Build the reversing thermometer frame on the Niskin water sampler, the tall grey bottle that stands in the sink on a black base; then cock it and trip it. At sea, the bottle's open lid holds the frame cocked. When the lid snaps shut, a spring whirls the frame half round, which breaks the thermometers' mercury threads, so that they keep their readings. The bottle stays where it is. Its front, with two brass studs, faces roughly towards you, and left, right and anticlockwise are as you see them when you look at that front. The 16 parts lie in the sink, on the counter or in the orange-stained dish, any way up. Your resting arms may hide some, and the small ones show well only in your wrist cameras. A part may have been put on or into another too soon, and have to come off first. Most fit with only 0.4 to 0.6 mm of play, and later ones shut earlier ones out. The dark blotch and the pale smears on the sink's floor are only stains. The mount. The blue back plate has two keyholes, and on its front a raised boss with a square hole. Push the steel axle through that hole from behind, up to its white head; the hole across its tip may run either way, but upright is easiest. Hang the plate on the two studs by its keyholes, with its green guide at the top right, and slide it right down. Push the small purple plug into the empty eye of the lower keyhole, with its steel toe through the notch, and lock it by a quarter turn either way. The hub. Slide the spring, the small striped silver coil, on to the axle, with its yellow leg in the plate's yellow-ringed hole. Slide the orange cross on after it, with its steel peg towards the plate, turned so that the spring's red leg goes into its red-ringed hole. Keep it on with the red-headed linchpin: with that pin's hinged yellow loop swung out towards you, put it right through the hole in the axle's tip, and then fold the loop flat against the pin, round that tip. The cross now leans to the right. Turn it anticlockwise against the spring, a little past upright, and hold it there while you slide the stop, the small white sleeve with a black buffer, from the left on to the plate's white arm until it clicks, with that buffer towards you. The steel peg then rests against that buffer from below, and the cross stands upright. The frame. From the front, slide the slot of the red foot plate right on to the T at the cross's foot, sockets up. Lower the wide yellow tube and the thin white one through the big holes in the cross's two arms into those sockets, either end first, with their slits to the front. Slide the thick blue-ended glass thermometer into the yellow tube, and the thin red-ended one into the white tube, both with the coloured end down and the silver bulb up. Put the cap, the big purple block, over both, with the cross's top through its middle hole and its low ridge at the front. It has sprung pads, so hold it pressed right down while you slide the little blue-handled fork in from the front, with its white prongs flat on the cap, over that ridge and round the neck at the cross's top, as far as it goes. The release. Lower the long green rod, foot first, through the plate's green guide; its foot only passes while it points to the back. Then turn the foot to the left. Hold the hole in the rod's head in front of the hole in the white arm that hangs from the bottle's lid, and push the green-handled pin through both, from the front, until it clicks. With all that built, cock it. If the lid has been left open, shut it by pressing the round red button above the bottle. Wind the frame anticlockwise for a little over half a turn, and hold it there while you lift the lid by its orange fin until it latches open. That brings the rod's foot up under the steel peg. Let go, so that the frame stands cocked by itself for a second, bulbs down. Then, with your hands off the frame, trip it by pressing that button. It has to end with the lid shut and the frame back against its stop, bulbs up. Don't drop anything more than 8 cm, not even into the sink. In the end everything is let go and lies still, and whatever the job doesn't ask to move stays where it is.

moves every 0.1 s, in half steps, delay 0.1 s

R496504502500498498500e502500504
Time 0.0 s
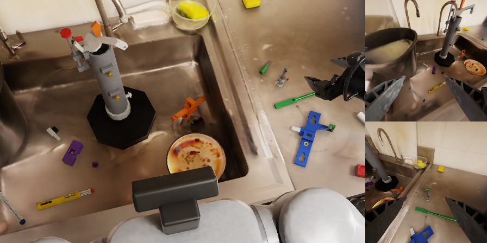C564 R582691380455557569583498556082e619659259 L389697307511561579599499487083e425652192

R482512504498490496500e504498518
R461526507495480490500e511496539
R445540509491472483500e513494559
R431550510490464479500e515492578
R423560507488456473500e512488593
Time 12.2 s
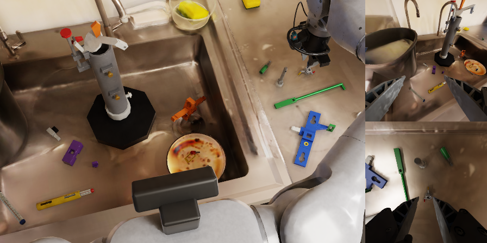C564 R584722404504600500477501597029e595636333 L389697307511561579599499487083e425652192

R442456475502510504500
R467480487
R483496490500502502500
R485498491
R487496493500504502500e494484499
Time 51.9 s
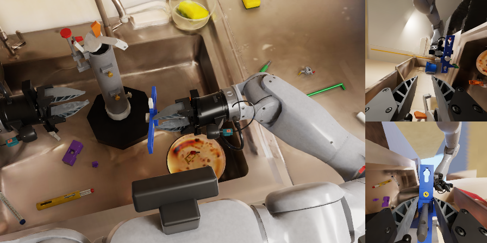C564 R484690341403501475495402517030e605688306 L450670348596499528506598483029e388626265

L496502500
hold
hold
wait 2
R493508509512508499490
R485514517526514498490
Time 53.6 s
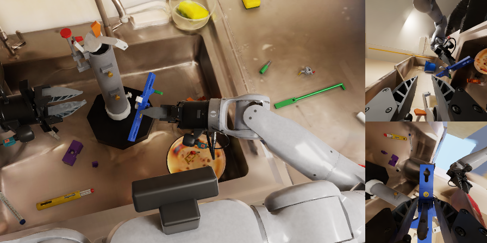C564 R475701354403516519477413457030e601698298 L450670348596499528506598483029e389624265

R479516514527516488490
R481516514525516486490
R481512516527518488490
R479512516527518488490
R477514514525518486490
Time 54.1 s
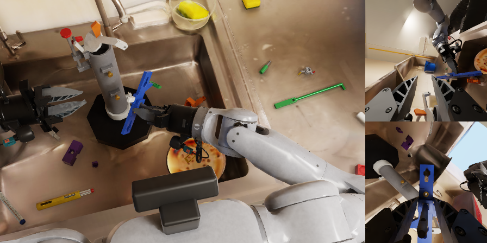C564 R471706359410521538459429443030e596702298 L450670348596499528506598483029e389624265

R477512514527516486490
R477510514525516484490
R478514518524518482490
R476512518524518482490
R476514518522518482490
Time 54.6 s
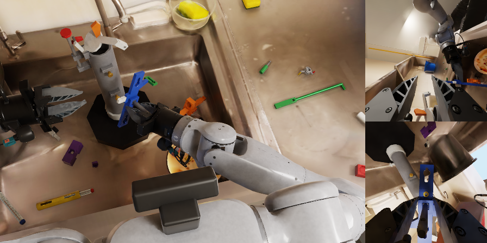C564 R467711365422525558438453437030e587708299 L450670348596499528506598483029e389624265

R477514516522518482490
R477514516522518480490
R475516516520518478490
R474514518518518477490
R474514518518518477490
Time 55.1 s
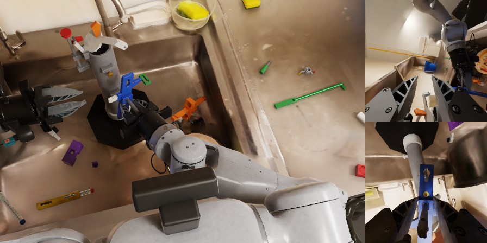C564 R462716370440526575420480443030e575713302 L450670348596499528506598483029e389624265

R476510518518516479490
R481506510511508487490
R485502511505506492490
R491500515505506492490
R491498513505504494490
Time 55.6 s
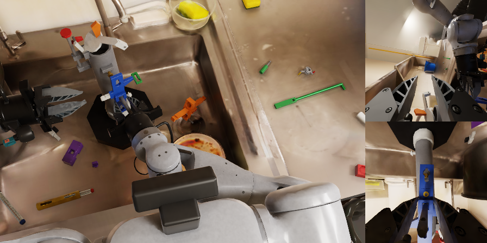C564 R459718373450526583414495450030e565716304 L450670348596499528506598483029e389624265

R493498511504504496490
R493498511504504496490
R493500511504502496490
R493498511504502496490
R495498510
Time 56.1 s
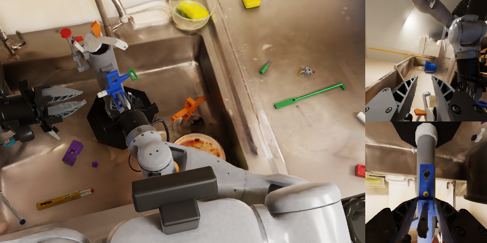C564 R457718376453525585412500452030e561716305 L450670348596499528506598483029e389624265

R498498504
hold
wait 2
R500498504502502498490
R499498506
R495496506
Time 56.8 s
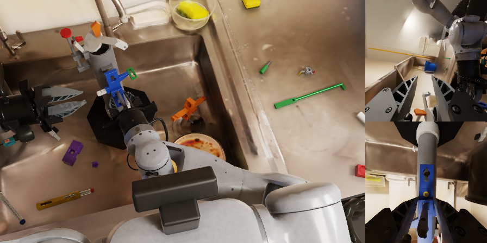C564 R457718377454525585412501453030e560716306 L450670348596499528506598483029e389624265

R495498508
R495498510
R497498508
R497498508
R497500508
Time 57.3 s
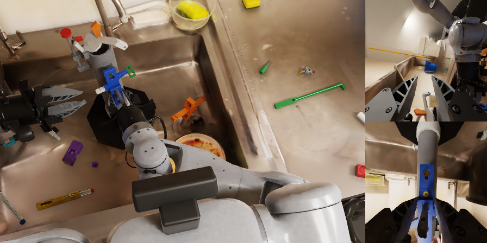C564 R456718379455525586412502453030e559716307 L450670348596499528506598483029e389624265

R495498510
R495498512
R495498512
R495498510
R495498510
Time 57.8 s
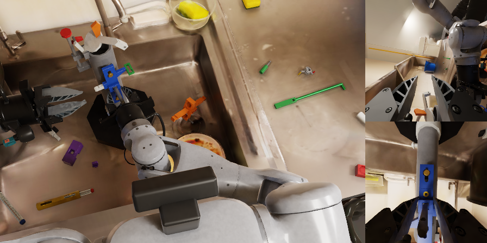C564 R455718381455525586412502453030e558715308 L450670348596499528506598483029e389624265

R495498510
R497498508
R500500500
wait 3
R502500500
R502500502
R502502502
R502504502
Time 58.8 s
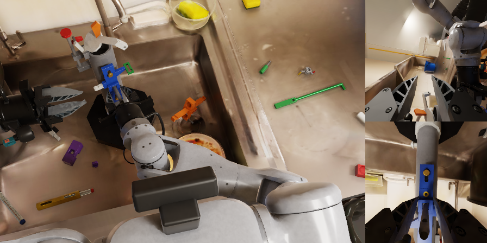C564 R454718381454525585412501453030e558715308 L450670348596499528506598483029e389624265

R502506502
R502508502
R502512502
R502514502
R502514502
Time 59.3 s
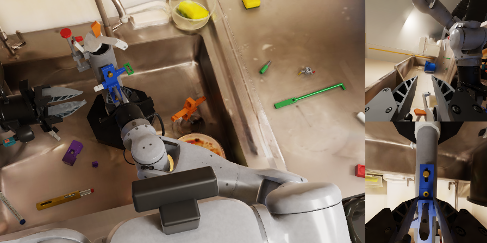C564 R454719381454524586412501453030e558715308 L450670348596499528506598483029e389624265

R500500500500500500490
hold
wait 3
R502498500
R502498500502502500490
R502496500
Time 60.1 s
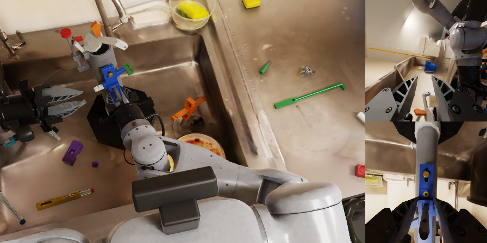C564 R455719381454524586412501453030e558716308 L450670348596499528506598483029e389624265

hold
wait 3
R500500500
R498504500
R498508500
R500512500
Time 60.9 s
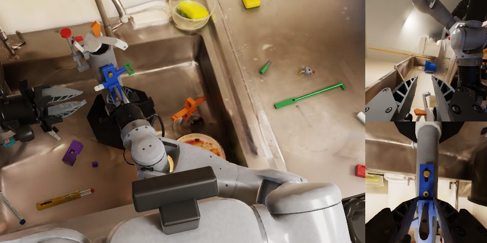C564 R455719381455523586411501454030e558716308 L450670348596499528506598483029e389624265

R500510500
R500508500
R500508500
R500508500
R500510500
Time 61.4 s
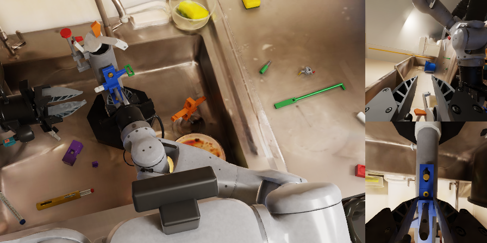C564 R455721381455523586411501454030e558716307 L450670348596499528506598483029e389624265

R500510500
R500510500
R500506500
hold
hold
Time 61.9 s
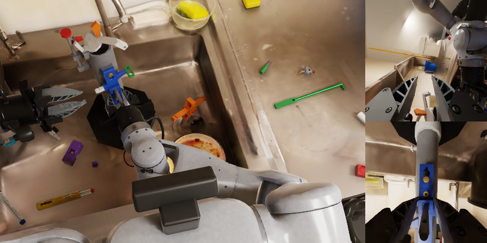C564 R455722381455523586411501454030e558716307 L450670348596499528506598483029e390622266

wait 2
L502512502498500504500e504494504
L501540506490496517500e513474515
L495578510483490535500e528446526
L477604506474486550500e545426536
L446620497467480561500e561414537
L409618488466472567500e571412534
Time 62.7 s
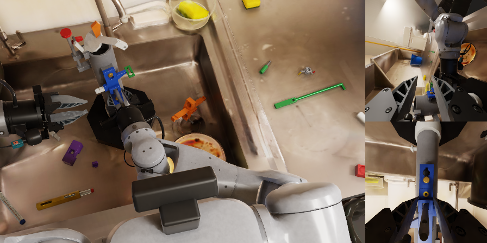C564 R455722381455523586411501454030e558716307 L444691350586536536477591464029e397612271

L379602478468468569500e578418529
L368574471470468564500e576430523
L380542470476472550500e565448516
L420518475485482533500e543468510
L467504489495494514500e520486504
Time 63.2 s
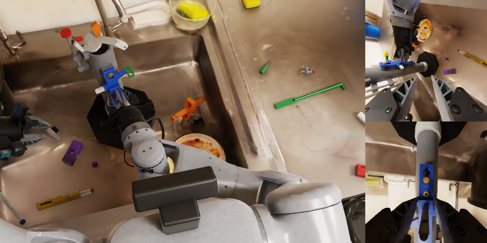C564 R455722381455523586411501454030e558716307 L416708344548578540453561437029e412597276

L494500497
hold
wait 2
R500500500500500502514
R500500500500500502509
R514492475500500500507
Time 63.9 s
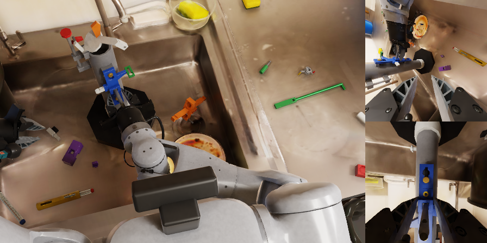C564 R454722381455522586412500453039e559716306 L415708343547579540452560436029e414595277

R531486448
R524490456
R524484460
R528474456
R526472452
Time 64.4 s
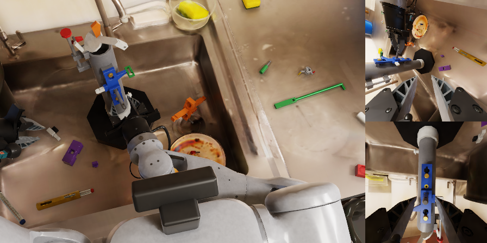C564 R460717370455522586412500453039e563717303 L415708343547579540452560436029e414595277

R517486471
R507456489500500500494
R506420499500500500494
R502432502
R500472502
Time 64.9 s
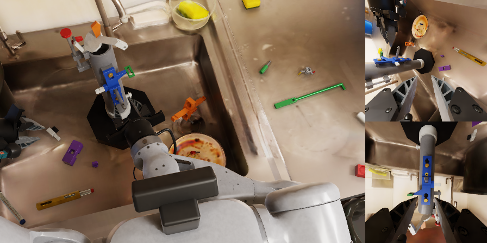C564 R462705366454522586412500453033e564717302 L415708343547579540452560436029e414595277

hold
hold
R507472493
R512446483
R512422475
R515414471
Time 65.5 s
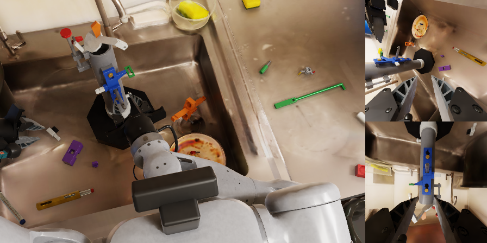C564 R465695362455523586412502453033e562717302 L415708343547579540452560436029e414595277

R508444483
R500478496
hold
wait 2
R504510504e506500501
R511534515494498495500e526496500
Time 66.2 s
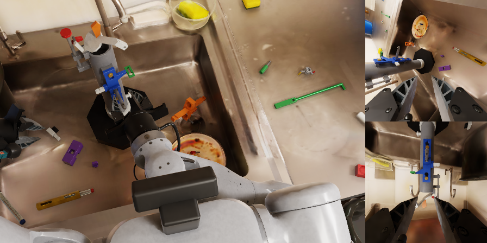C564 R465690361454522586412500453033e561717302 L415708343547579540452560436029e414595277

R525570530489496491500e554490501
R546596546487496489500e582480501
R569614558485498487500e602468501
R596618569483498486500e616454500
R620610575483500488500e625438497
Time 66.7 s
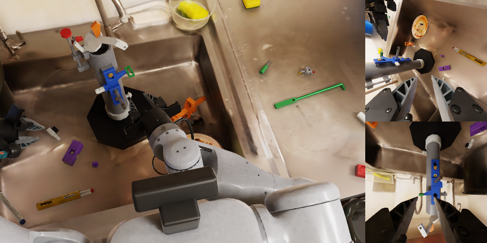C564 R476713371451537579415498448033e579710302 L415708343547579540452560436029e414595277

R642592580487502489500e625422495
R652564581491500491500e619408492
R656532580497502494500e607396491
R650502575501502494500e593390492
R633478566505498494500e575390492
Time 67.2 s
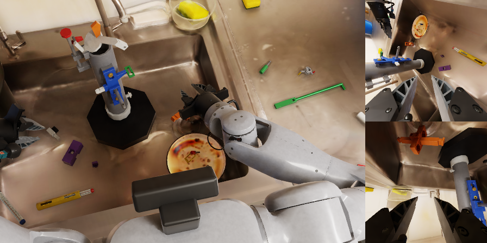C564 R509726390450544575416495447033e605690300 L415708343547579540452560436029e414595277

R615458558508498495500e559396493
R590454546506496495500e543410494
R564458532506496495500e528430496
R538472519506498497500e516456497
R517492508e506482499
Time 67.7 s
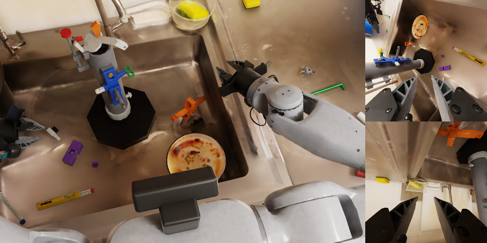C564 R528715400449541576417500444033e616672299 L415708343547579540452560436029e414595277

R506500501
hold
hold
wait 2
R511490515500502504500e502496500
R544460548503504514500e504484498
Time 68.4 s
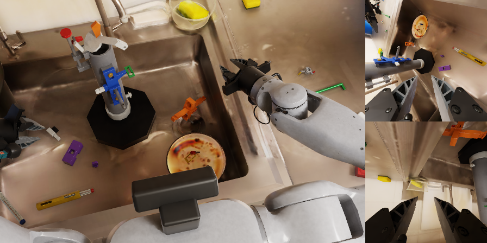C564 R529715401448541575417499444033e617668299 L415708343547579540452560436029e414595277

R585410590512506525500e508468495
R619366611523508530500e510458495
R630334604532506529500e510456497
R618336576532504523500e508460497
R580386545523504514500e504472498
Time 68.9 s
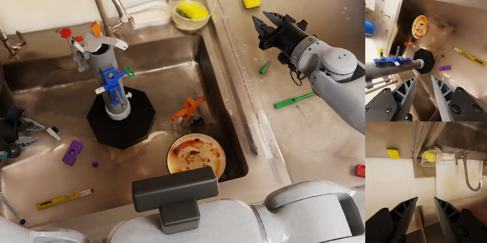C564 R554680423443509582418488444033e618662298 L415708343547579540452560436029e414595277

R535456517508502505500e502488500
R508496503
hold
hold
hold
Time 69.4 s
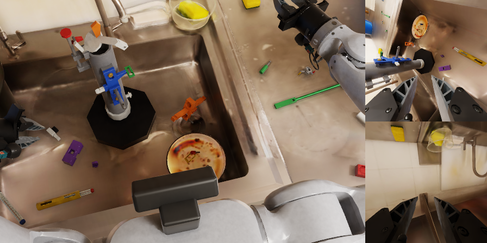C564 R558675425443506582418488444033e619657298 L415708343547579540452560436029e414595277

hold
R512522499494500499500e500494498
R539576493478500496500e502480498
R576642480457502492500e504462498
R610684461441502489500e501446506
R630690441435502488500e497444516
R634656435440506493500e489440529
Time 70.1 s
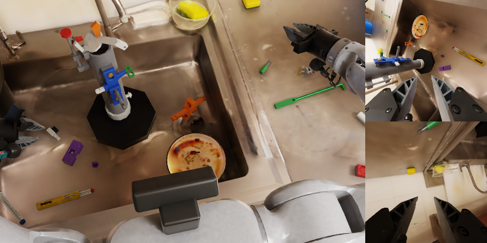C564 R577706418444536575417471452033e618650300 L415708343547579540452560436029e414595277

R629648423438504493500e480440544
R611628423442504493500e478454548
R577576446460504495500e478470542
R542536474480502496500e486484527
R519518488492500497500e493494511
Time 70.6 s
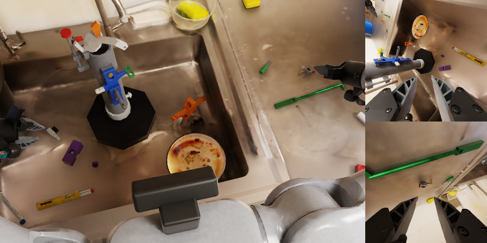C564 R599729404447563557415457469033e615641307 L415708343547579540452560436029e414595277

R506508495
hold
hold
hold
R487512511502496502500
R474526524504490504500
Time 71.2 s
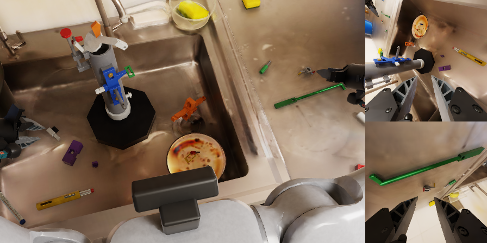C564 R599730405446562557416457468033e613641311 L415708343547579540452560436029e414595277

R474540520500492502500
R479548512494496497500
R483532509
R485520507
R494512503
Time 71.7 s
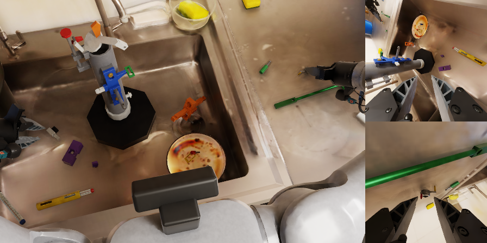C564 R593737410444562555418456465033e609644319 L415708343547579540452560436029e414595277

R496508504
R498504502500500500467
R498500500500500500467
R500500500500500500481
R500500500500500500481
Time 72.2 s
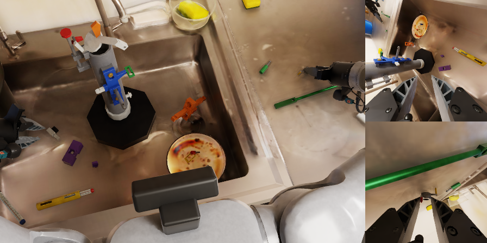C564 R593737410443562555418456465019e609644320 L415708343547579540452560436029e414595277

R502502498500500500482
R502488498
R504474496
R506456497
R508444497
R504458500
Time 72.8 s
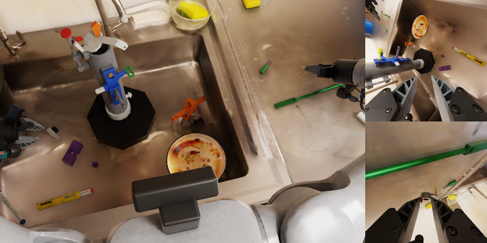C564 R594731409443563554418456465019e610642317 L415708343547579540452560436029e414595277

R502480504
hold
R502504498
R502504498
hold
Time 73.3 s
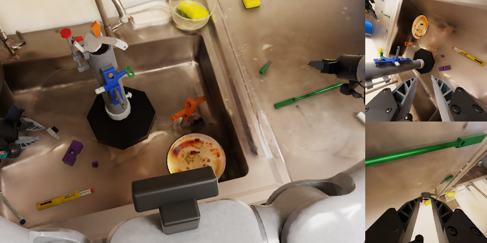C564 R594728409443562555418456465019e612640314 L415708343547579540452560436029e414595277

hold
hold
R486498499498498496490e500492498
R450492498493490487490e494476503
R410480492486478473490e485452509
R397460487487468459490e475432510
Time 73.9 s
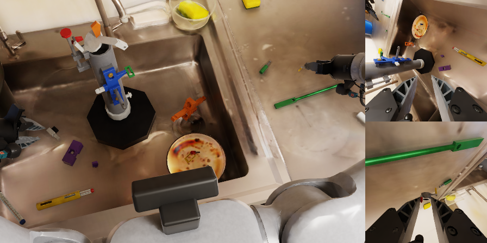C564 R586729407447571546415462462019e610635314 L415708343547579540452560436029e414595277

R410442478495462445490e472416502
R442432473502464434490e471412487
R474424474508470434490e474416478
R496426482511476445490e478432474
R505448490509484465490e486458479
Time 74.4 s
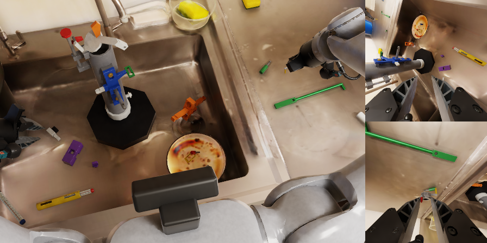C564 R575714401482592536421508440019e605619313 L415708343547579540452560436029e414595277

R502474496505494486490e495482490
R502494498
hold
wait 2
R504504500500498496490e498498502
R514508505503496488490e493496507
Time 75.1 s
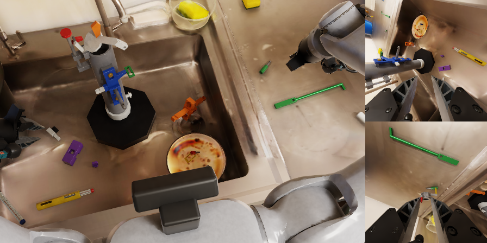C564 R576711401487592538423515438019e603614311 L415708343547579540452560436029e414595277

R527514514506492476490e487496515
R534516523511488465490e482494523
R537518531516482457490e475494530
R531516539518476451490e469496537
R518512548521470446490e462498545
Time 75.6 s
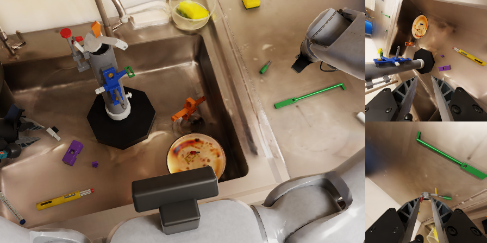C564 R586714410515584552446551433019e596614318 L415708343547579540452560436029e414595277

R493508558525460444490e455502552
R463506561527452446490e449508556
R427510558528444450490e447516558
R385516548530436458490e443524559
R347528529529430466490e439532559
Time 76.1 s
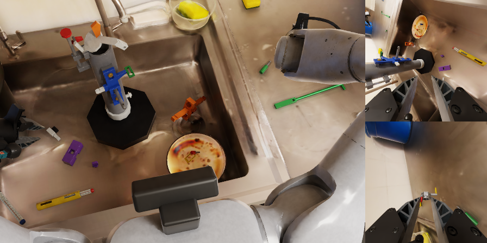C564 R573713426517558579502580441019e586617330 L415708343547579540452560436029e414595277

R311536502528424476490e437540559
R284546467527420486490e435548555
R271554430522418498490e435556551
R269558390517418508490e436560545
R281550359513422517490e438564539
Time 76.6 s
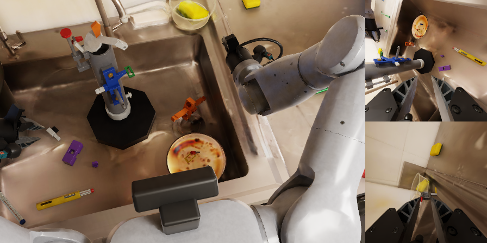C564 R518720416459533585539591483019e571628343 L415708343547579540452560436029e414595277

R302540332506426525490e443566531
R329526321502432528490e448564524
R359512319499440532490e452562518
R388500328495450532490e457558512
R417494346493458530490e463550509
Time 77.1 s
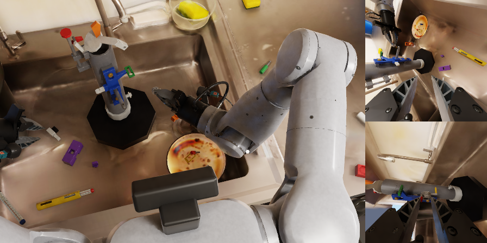C564 R476723373413512547516599505019e558643349 L415708343547579540452560436029e414595277

R441486374492466525490e471540506
R462488408492476519490e480530502
R481492446497486512490e488518501
R492498477498494504490e496508500
R499500494
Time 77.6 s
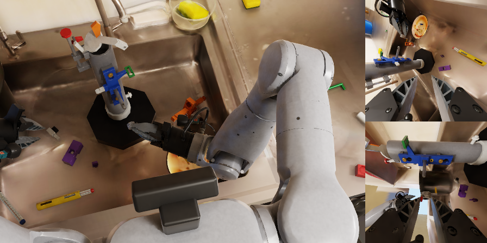C564 R467721353405499530500600502019e553650350 L415708343547579540452560436029e414595277

hold
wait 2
R495496514
R490494525
R487490529
R492494517
